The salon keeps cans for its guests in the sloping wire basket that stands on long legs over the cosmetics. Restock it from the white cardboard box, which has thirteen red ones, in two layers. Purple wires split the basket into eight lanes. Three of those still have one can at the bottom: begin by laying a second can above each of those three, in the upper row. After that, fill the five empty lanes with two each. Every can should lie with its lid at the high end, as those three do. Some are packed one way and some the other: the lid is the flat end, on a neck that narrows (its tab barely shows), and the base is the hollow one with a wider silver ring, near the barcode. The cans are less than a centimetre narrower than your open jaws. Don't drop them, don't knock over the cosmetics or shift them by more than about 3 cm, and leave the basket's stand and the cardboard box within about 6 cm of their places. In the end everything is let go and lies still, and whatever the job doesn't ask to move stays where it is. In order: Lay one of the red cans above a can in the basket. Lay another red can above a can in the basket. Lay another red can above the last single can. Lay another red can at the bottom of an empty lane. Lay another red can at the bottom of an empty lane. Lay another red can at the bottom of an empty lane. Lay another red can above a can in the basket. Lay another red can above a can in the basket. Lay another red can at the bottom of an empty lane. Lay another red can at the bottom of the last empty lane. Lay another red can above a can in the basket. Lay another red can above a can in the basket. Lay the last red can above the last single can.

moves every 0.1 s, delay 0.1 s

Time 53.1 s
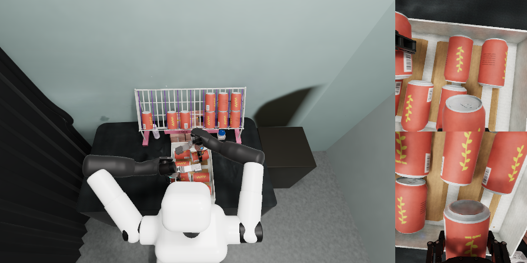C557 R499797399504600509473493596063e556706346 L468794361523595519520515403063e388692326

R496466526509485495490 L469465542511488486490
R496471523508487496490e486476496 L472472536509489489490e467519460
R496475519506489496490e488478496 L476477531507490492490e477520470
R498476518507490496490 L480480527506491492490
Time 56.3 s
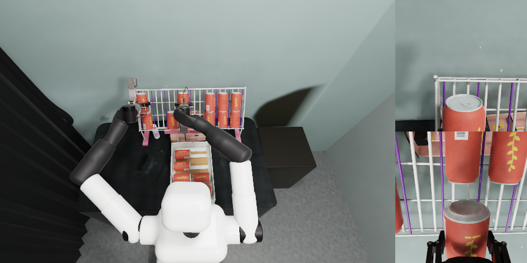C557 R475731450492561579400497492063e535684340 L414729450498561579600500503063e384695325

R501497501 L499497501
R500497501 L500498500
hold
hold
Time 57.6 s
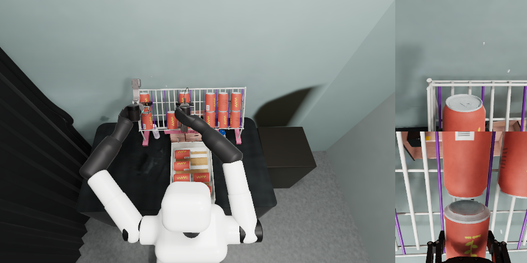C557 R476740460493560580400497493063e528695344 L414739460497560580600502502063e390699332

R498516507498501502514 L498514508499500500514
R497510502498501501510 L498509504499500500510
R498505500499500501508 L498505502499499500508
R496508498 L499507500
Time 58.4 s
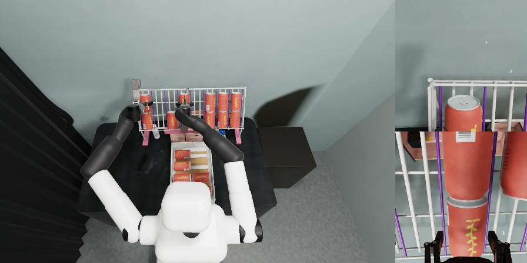C557 R477741457496561579400494499072e532699345 L415739458499561580600504499071e389699330

R503511465491513506500 L512511471491514507500e488500488
R504515464491512506500 L515514472492514506500
R503514474494509504500 L510514479493509505500
R503515475494508504500 L510515480494508505500
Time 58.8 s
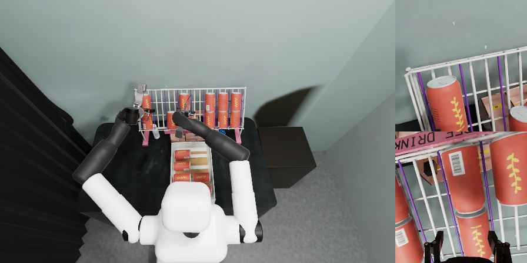C557 R479744445504569572403486519072e538697346 L420742447506568573597512480071e385698326

R505519470493510505500 L514519478493511506500
R506520471493509505500 L513520478492511505500
R505522470493508504500 L512520479493510505500
R507523468493509504500 L513522479493510506500
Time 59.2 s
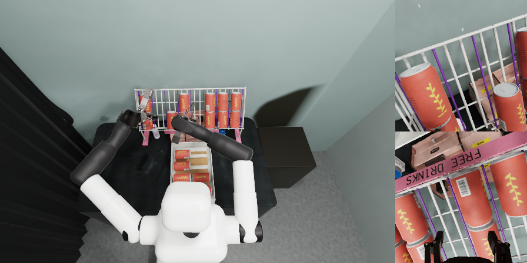C557 R482750434510575566408481535072e542697346 L426747440512574566592517464071e384697324

R506523466492509505500e509493498 L515524478492510506500
R506523467493509505500e508489497 L514524479493510505500
R509520470495509503500 L515524480493510505500
R509523469494509503500 L515525480492510505500
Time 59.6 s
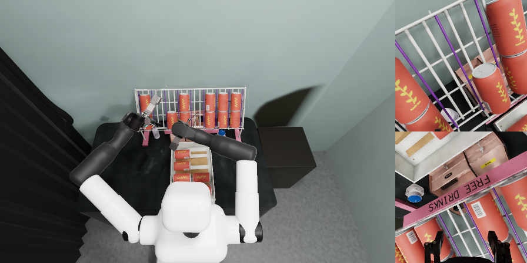C557 R484758421512581557416478550072e546695345 L432755432515580558584521450071e384696324

R506518477495506502500 L510518485494506504500
R505519476494506503500e502490497 L509519485495506504500e505491502
R507521471493508504500e503487496 L512523482494509504500e507490503
R511520471495509502500 L514525480493510505500
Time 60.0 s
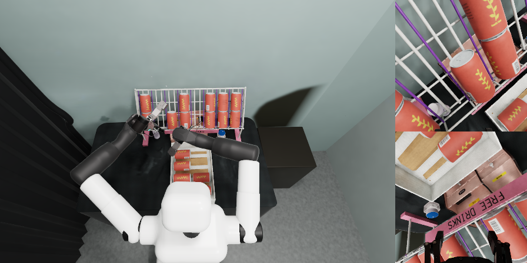C557 R486765411514586549424477561072e549694345 L437762426517585550576521438071e385694325

R507516479496506502500 L509518487495506504500
R506518476495506503500 L511519486495507504500
R507522470494509504500e504493497 L513523483494509505500
R507525466493509504500e503491497 L516526480493510505500
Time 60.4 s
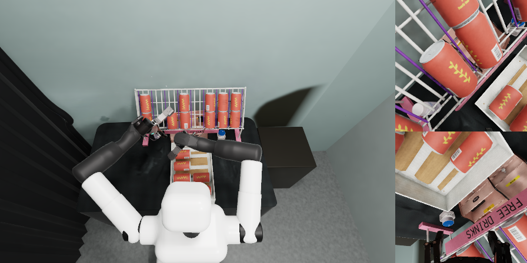C557 R489772400514590541434477572072e551692344 L442768420517589543567522429071e388692327

R508515480496505501500 L510519485494507503500
R507516478495505502500 L509521485494506504500
R508521472494509504500 L512524483494508505500
R508525466493509504500e508503500 L515527480493510505500e515495510
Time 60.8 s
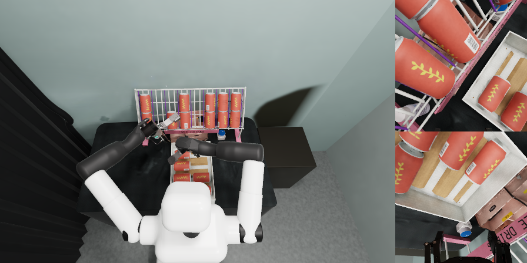C557 R491777392515592535444479580072e553691343 L447775415516592535557520420071e391691329

R505518475495506503500e504497499 L510521485494507504500e512495507
R508516478496506502500 L508519486495507504500
R509520473494508503500 L512522484494508505500
R509524466492509504500 L514527480493509505500
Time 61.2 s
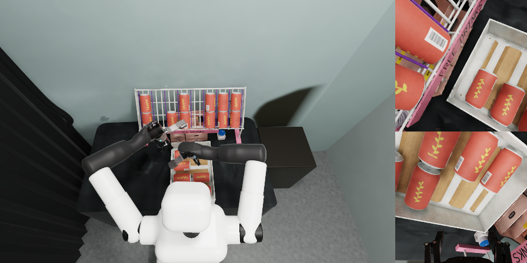C557 R493783383514595529453481586072e556693343 L452781410515595528547518414071e396690332

R505518475494506503500 L509521485495507504500
R505518475495506503500 L508520485495506504500
R506520470494509504500e513515501 L512523482493508505500
R508524464492509505500e516519500 L515527480492510505500
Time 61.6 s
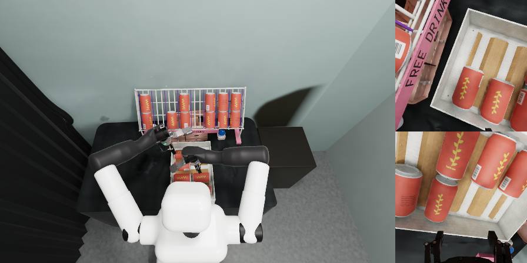C557 R496791371511598519466485593072e562700344 L458789403512597519533514407071e401691336

R506517476495506503500 L508520487495506504500e508510509
R506518474495506503500 L508520487495506504500e508512509
R506520470494508504500 L512523483494508504500
R508523465492509504500 L515525481494509504500
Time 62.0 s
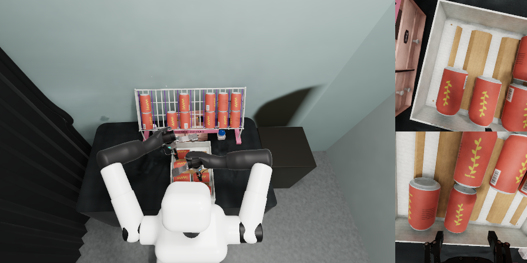C557 R498798361506599512478490597072e567706344 L463797397508599511521509403071e407693340

R508516477495506502500 L509519486495506504500
R507513481496505502500 L506517488495505504500
R505513480496505502500 L505516490496505503500
R506513480496504502500e506504498 L505515489496504503500e506511506
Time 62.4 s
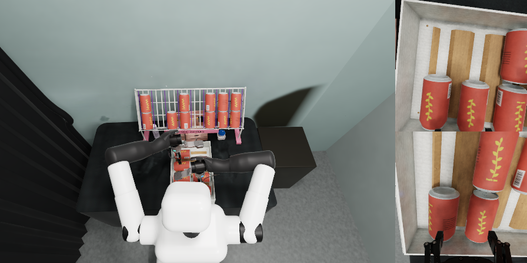C557 R500803354503600506488494599072e571708343 L468802393505600506511505401071e413695343

R505511483497504502500 L503512491497503503500e504511505
R504509486497503501500 L504511492497502502500
R502507487497502501500e500497500 L502509493497502502500
R502506489497502501500e498491500 L501508494498502501500
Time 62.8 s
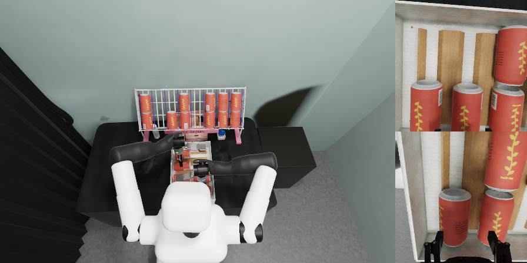C557 R501806350501600503493497600072e573710342 L470805390502600503507503400071e415698345

R503506491 L501508495498502501500
R502506491498501501500 L500509494498501502500
R502506489498502501500 L501509494498501502500
R502505491e495487500 L499507496
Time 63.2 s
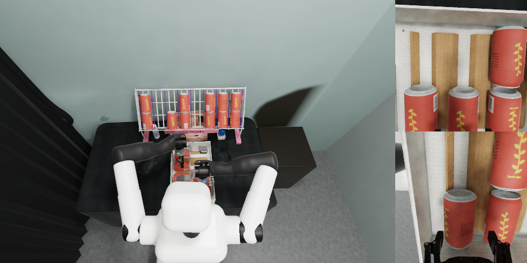C557 R502808348500600502495498600072e573708342 L471807389501600501504501400071e417699345

R500503492e492484501 L497505497e498506501
R502501499 L497504498e497506501
R501502496 L498503497
R501502496 L497503497
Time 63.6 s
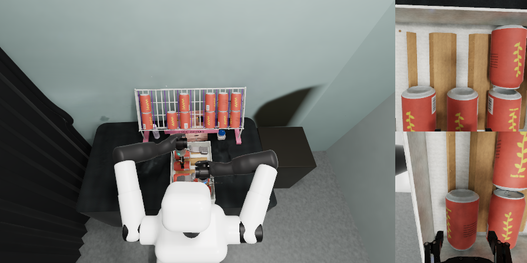C557 R502808347500600502496498600072e572705342 L472808389501600501503501400071e417700346

R500502496 L496503498
R500501497 L497503498
R500501497 L498502499
hold
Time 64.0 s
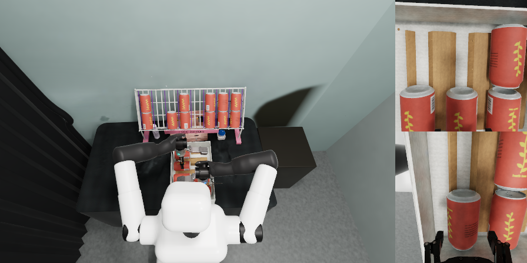C557 R502808346500600501496499600072e572705342 L471808388500600500503500400071e417700346

hold
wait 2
R500511500499501500500 L499511500
R500522499 L499522501500501500500
R502530500500502500500 L500530500
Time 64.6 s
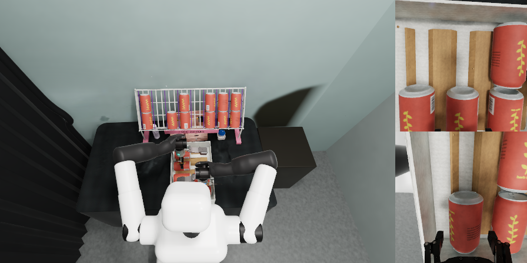C557 R502813345500600500497500600072e570707342 L470813388500600500504500400071e418703347

R501532500e485505506 L501532500
R501524500e483496505 L501525499
R503514503 L501516499
R501507503501500499479 L502507500500501500479
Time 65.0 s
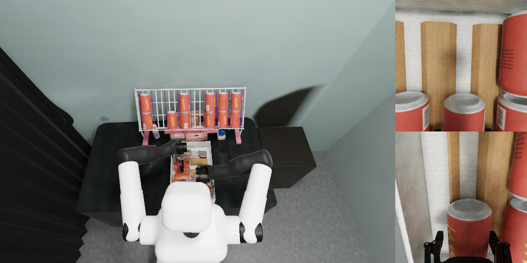C557 R502822345499600500498500600072e567709344 L470822388500600500503500400071e419709348

R500503501501500500479 L502503501500501500479e498507500
R500501500500500500486e495494501 L502501501500501500486e497506500
R500501499499500500488e495494501 L502501501501500499489
R501492500500500500488 L501492501501500499489
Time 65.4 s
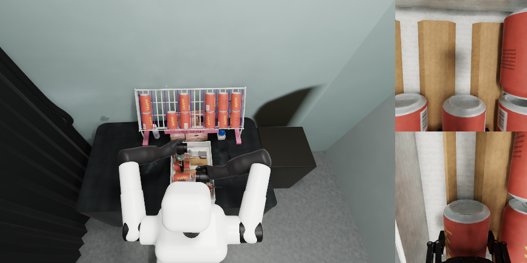C557 R502823345500600501498499600063e566708344 L470823388500600499503499400063e419710348

R500483499500500500488 L501483501501501500489
R496474505505495499490 L505472506502506500490
R491470513510490498490 L509467511504512500490
R490468519513486497490e480463496 L507466516506516500490
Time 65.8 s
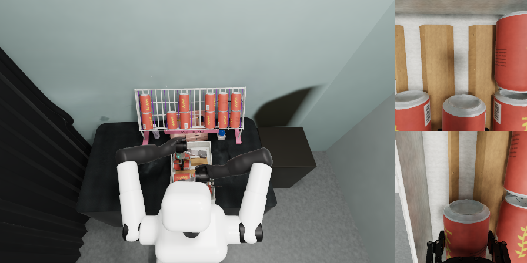C557 R501815346502600506492494599063e564701343 L471815390499600501495501400063e418705347

R491468523514485497490e478458494 L505467516506519501490
R497470529515485497490 L497468518506520501490
R501472532514485497490 L491469519506520501490
R504474535513485496490 L481471520506518502490e483486490
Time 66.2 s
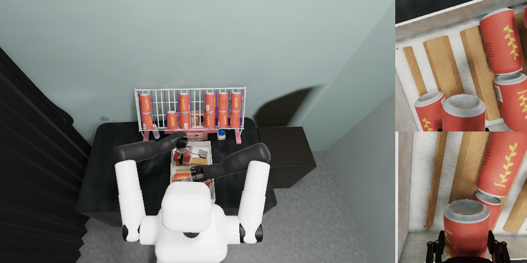C557 R500804357503597525470477592063e558688341 L470803397500600509467509406063e417696345

R505474538514485496490 L477472519507518502490e478489489
R506476537513487496490 L480476516506516501490
R506478534511488496490 L481478513506515502490
R505482528508490497490 L484482511505512502490
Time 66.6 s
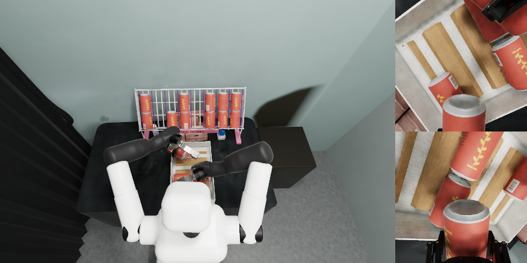C557 R502795370501591541450465579063e557678336 L461794404500598518445515418063e411692341

R504482529508491496490e506493494 L485483510505510502490e484496491
R502480533509490495490e507496496 L484481510507511503490e482497490
R500480532508492496490 L487482508506511503490
R499476536509490494490 L487477509508513505490
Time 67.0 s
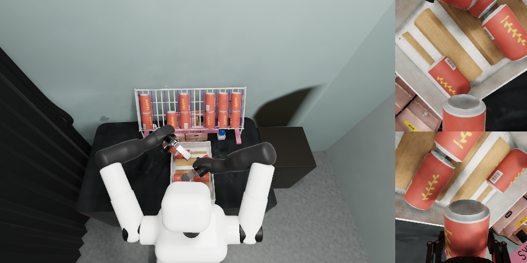C557 R503789380501587549438462569063e557675334 L454788407498597524434517427063e405689338

R499470544511486492490e498490493 L482472511511514507490
R497466548511486491490e501493494 L481468512512514508490e480492483
R497467547510488491490 L484468513512514508490e479496484
R493466547510487489490 L488469515512513507490
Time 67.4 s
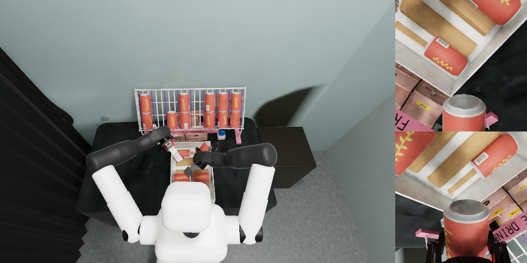C557 R503779395500581559422463550063e556671331 L446778412494592540419518445063e400685332

R493467546510487488490e494498500 L489469517512513508490
R493467545510487488490e500504503 L488469520512513509490
R492470542508488489490 L489470522513513509490e488501490
R491470540509487489490 L490471522513513509490e486505492
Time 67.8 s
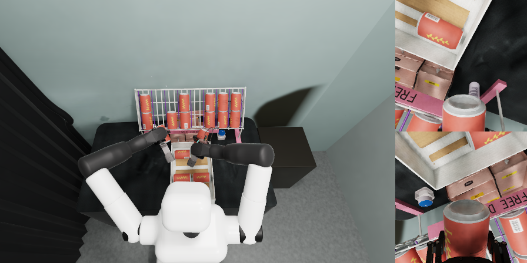C557 R500767414501573569406476526063e552670331 L440765421492580559407514467063e395683327

R492469540510487488490e497505504 L492475521512512508490
R494471537509488488490e503509507 L494477520512513509490
R493475533508489490490 L493477519512513510490
R494479527507490491490 L494481515511511509490e488508494
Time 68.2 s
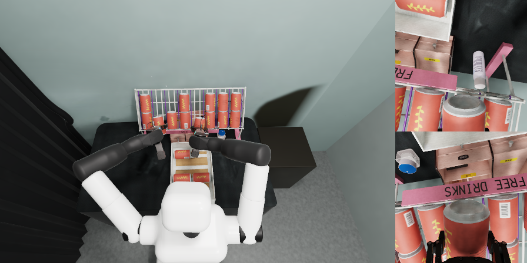C557 R498757428499565576400492505063e550672333 L437756430494568573401505487063e390684324

R494481523507491491490e503508506 L496484513510510508490e486512494
R497487514505495495490e507508506 L500492506505506503490
R499494506 L502497501
R500496502 L503497501
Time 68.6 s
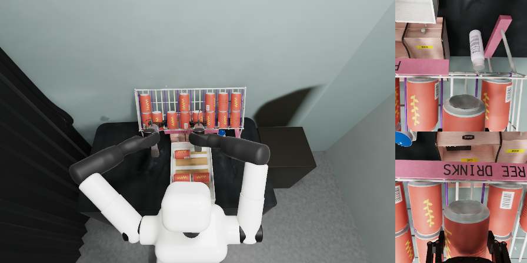C557 R497754433498561579400501497063e550673334 L435753433496561579400499496063e388686323

R500495503 L504496501
R500495503 L504496501
R499495503 L502497500
R499495502 L501498500
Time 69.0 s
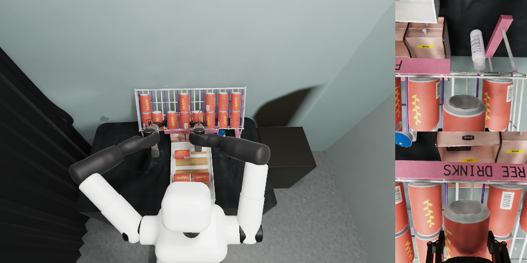C557 R497754434498561579400501497063e550673334 L435752433497561579400500496063e387686323

R500497502 L501498500
R500498501
hold
hold
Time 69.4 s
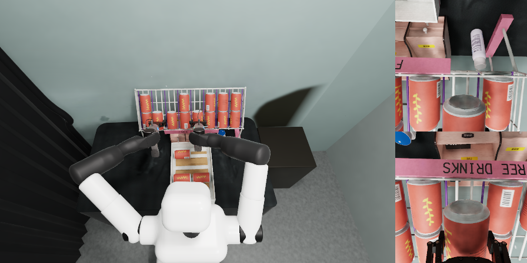C557 R497753434498560580400500497063e550675335 L436752433497560580400500497063e388687324

hold
R499509507 L500509508
R498520514500501501490 L499518517500501500490
R499530518e501533520 L498527522
R499533520e503539521 L496530523
R500526514498501501490 L497523516500500501490e505518514
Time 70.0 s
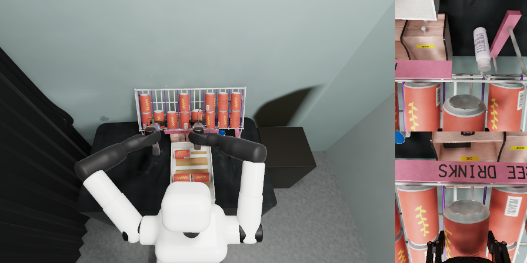C557 R496761442498559580400500497063e550682340 L436760441499560580400500498063e391690328

R499519510 L496517512e502517510
R497516510e502524509 L497516511
R498513506499500500514e507523508 L498513508499499500514
R500511502498501501510 L500507505500500500510
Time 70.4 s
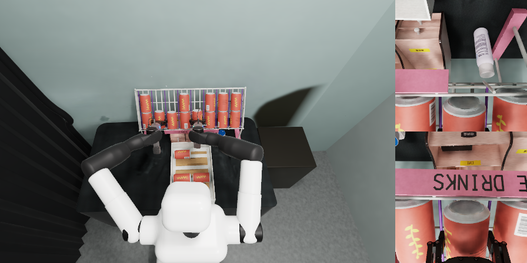C557 R496767446498560580400499498064e550690343 L436766445498560580400499498064e393695332

R499505500499500501508 L499503503500500500508
R500507497 L499505499
R500499488 L500498490
R500493479 L500492481
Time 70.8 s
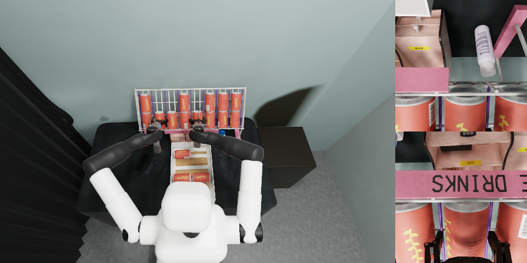C557 R496766445498560580400499498072e553692344 L436764445498559580400499498071e393694332

R501494474497502502500e517495496 L501493478497496497500
R503501471495505504500e518499497 L502498478494493495500
R504509468494508506500 L504503479492491494500
R504513466493509507500 L504506480492490492500e497504499
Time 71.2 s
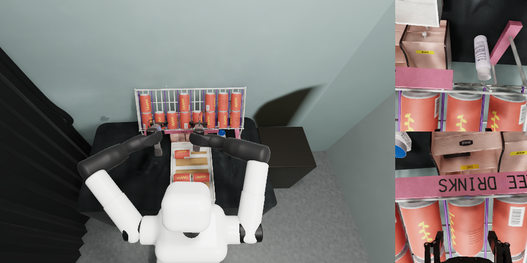C557 R498763437500562579400494505072e558690342 L436762438495564577400503491071e390693329

R504515465492510508500 L505510481491488491500e499506502
R506517464491511509500 L505514480489487490500
R506520464491512509500 L506515482489487491500
R506522464491513509500 L505515484490487491500
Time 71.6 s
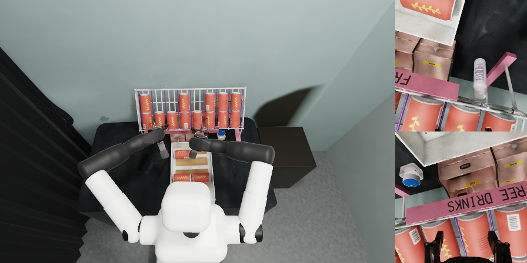C557 R500767424504569572404482523072e562690341 L438765430492575566405514472071e390694330

R502516476494507506500 L504512490494492494500
R503517476493507506500 L503512490493492495500
R506521469491511508500 L505516485490488492500
R503517476493507505500 L504512490494492494500
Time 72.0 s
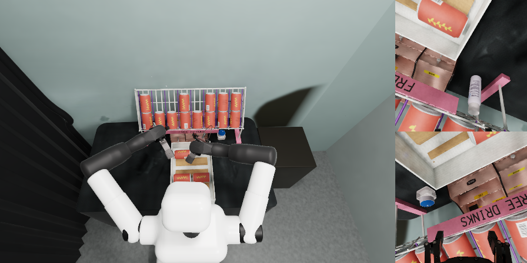C557 R502774412507577564413473541072e566693341 L440769424491584554413520454071e392695331

R503517476493508506500 L504514490493492495500
R504521469492512509500 L506519485490488492500
R503518475493507505500 L505514490494492495500
R502518475492507505500 L506515491494491495500
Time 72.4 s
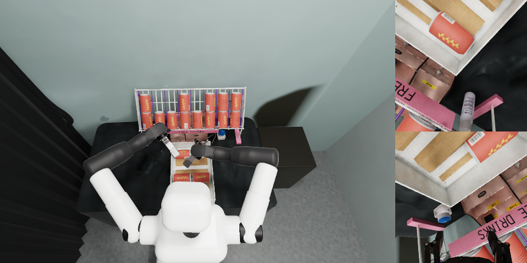C557 R503779404507582557422469554072e570697341 L442774420492589545421522442071e394697334

R504521470491512508500 L510520487490487492500
R504526466489514508500 L513525487489485492500e513504511
R502525466489514508500e505513501 L513525489490484493500e515504512
R501524467488514508500e504513501 L514526492491484494500
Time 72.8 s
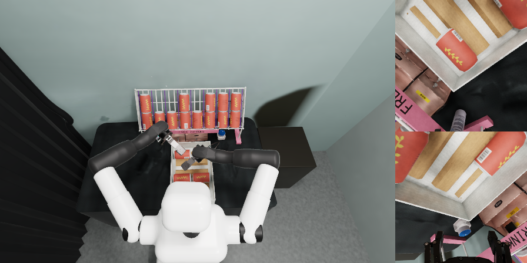C557 R505787393507589545439468573072e572702341 L447781415495595531438522425071e398700337

R501523469488514507500 L516527492491483494500
R499523470488515506500 L519528493491483494500
R497524470488515506500 L521528494491483495500
R496523472488514506500 L522529494491482496500e528512515
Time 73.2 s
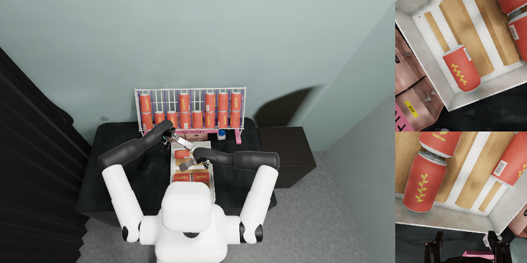C557 R505794383506595531458474587072e574708341 L453789414496598521458517411071e404704342

R496523474487514505500 L523529494491482496500e529512515
R495521476488514504500 L519527497493484498500
R495518480490511503500 L517525497494486498500
R495515482492508503500 L515521496494489498500
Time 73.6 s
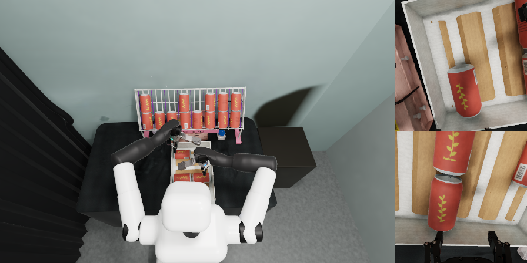C557 R503802374504599514481487597072e574717341 L463800412498600509484508402071e415709347

R497510489495504502500 L508513496496494499500
R497508489495504502500 L507511497497495500500
R498508489495505502500e499502500 L508511497497494499500e513501503
R498509490495504501500e498501501 L509511496497494499500e513501503
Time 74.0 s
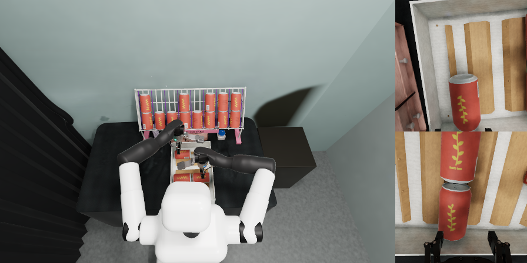C557 R502805370501600507490493599072e574721341 L468804411500600504494504400071e420713348

R499507493497503500500 L502509499498495501500
R497506491496502501500 L504508498498496500500
R497507490496502501500 L504510496497496500500
R498506491496503501500 L505509496497496499500
